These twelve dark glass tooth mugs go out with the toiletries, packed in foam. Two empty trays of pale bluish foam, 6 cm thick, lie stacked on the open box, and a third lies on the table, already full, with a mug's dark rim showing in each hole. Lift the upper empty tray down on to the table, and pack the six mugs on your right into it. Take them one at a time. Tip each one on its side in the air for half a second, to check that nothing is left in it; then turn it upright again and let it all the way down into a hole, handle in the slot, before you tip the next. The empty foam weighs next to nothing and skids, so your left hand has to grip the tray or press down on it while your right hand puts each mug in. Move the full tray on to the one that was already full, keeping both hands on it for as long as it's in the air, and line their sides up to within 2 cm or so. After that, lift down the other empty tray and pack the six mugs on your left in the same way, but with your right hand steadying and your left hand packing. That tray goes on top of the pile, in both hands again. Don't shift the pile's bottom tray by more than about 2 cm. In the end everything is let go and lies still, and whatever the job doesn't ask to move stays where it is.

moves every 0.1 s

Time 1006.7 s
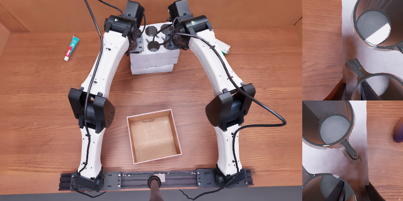C571 R524655372498586550599495513018 L477662365493593535599502514015

R495509500 L499509499
R495509499 L499509498
R496509499 L499508498
R496509499 L499508498
R496508499 L499508498
R496508499 L499508498
R497508498 L499508498
R497507498 L499508498
R497507498 L499508498
R497507498 L499508498
R497507498 L500508498
R497507498 L500508498
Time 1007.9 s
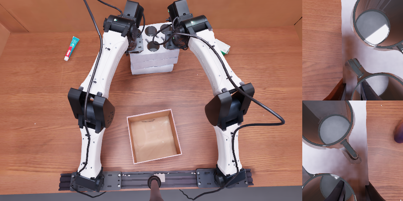C571 R524656372498586550599495513018 L477662365494593535599501514015

R498506498 L500508498
R498507498 L500508498
R498506498 L500508498
R498506498 L500508498
R498506498 L500508498
R498506498 L500508498
R497506498 L500508498
R498506498 L500508498
R497506498499500500524 L500508498498501500528
R498506498499500500524 L500508498498501500528
R498506493497497499515 L503508497498501499515
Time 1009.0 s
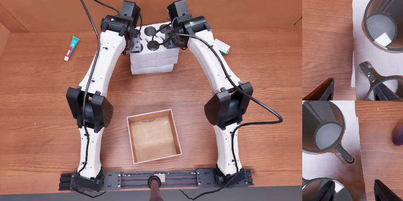C571 R524657374499585553600496507040 L474663366493594534599502515042

R496504490496494499500 L510505497
R496503490496493499500 L510504496
R496501492497493499500 L510504496
R495496492499494500500 L510499495
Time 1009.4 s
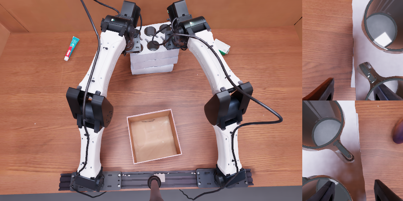C571 R525658374499586551600495509040 L474663366493594534599502515042

R496491491500495500500 L510494494500502498500
R497482488501496501500 L511485493502502498500
R498474487502496501500 L511477491504502497500
R498466486504496502500 L511469489505502497500
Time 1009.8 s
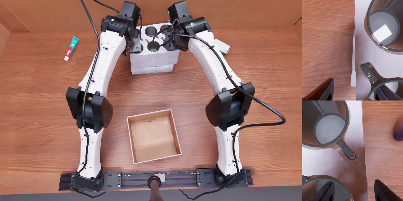C571 R525658372499587550599495511040 L474663365493594534599502514042

R497458487506497503500 L510461488507502497500
R498451487508497504500 L510453488509502496500
R499447487509498504500 L510445488511502495500
R508449482508499504500 L502442482511500495500
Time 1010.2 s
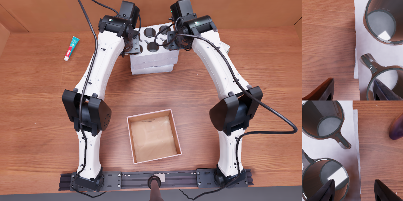C571 R526651368498586552599495512040 L473660361492594533599503514042

R516452477507501503500 L495441476510499495500
R522455474506502503500 L487441473510497495500
R527456476506503503500 L480441473510496496500
R519463484506502503500 L486449483510497496500
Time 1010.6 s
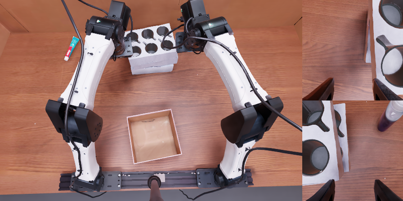C571 R533643360499585553600496508040 L466652353491594532598504518042

R509471492506501503500 L500458493511499495500
R500479495504499502500 L510468498510501495500
R498483497504499502500 L512471499509501495500
R498482497504499502500 L513468500510501495500
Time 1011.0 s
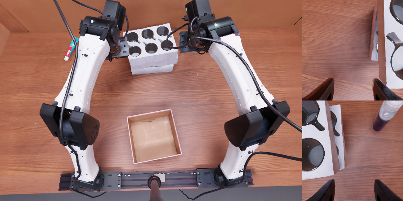C571 R535641359500585553600496507040 L464651352490594532598504519042

R498482498504499502500 L513467501510502495500
R498482498504499502500 L511469501510501495500
R498483498504499502500 L509475500508501495500
R498488499503499502500 L509485500504501496500
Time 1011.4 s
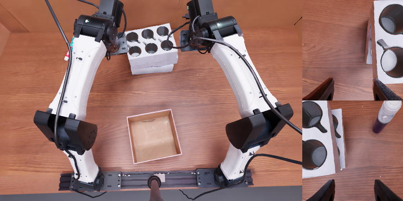C571 R535638358499583555600496508040 L465643352492591540598500519042

R498494500 L507496500
R499499501 L505502501
R499501502 L503504501
L501505501
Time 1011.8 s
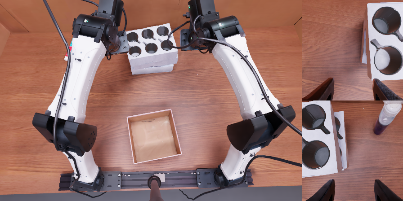C571 R534637358498583556600497508040 L466641352495591541598498518042

L501505501
L500506502
L500506502
L500506501
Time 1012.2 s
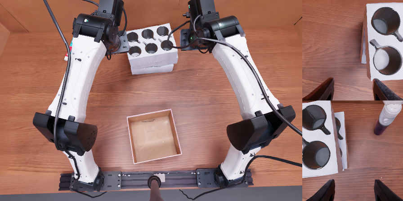C571 R534636358497582556600497508040 L466641352495591541598497518042

L500505501
L500503500
hold
hold
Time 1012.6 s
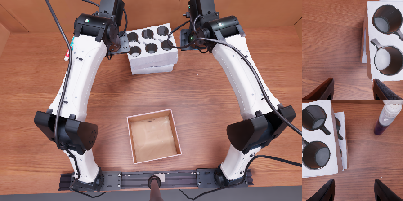C571 R534636358497582556600497508040 L466642352495591540598498518042

hold
L499504501501505500460
L498507502502510499460
L496514500502519498483
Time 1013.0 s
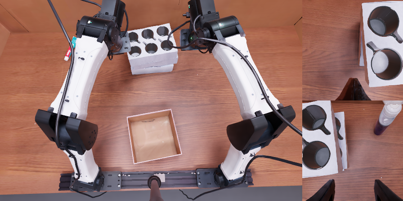C571 R534636358497582557600497508040 L468646354498591541599497513000

L494513497503526497500
L492507495506530497500
L495503494509532497500
L501504492510534497500
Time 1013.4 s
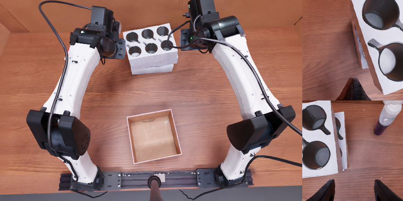C571 R534636358497582557600497508040 L466653356512589545599493488000

L503506492510535497500
L504507492511535498500
L505507492513534498500
L506505491515534497500
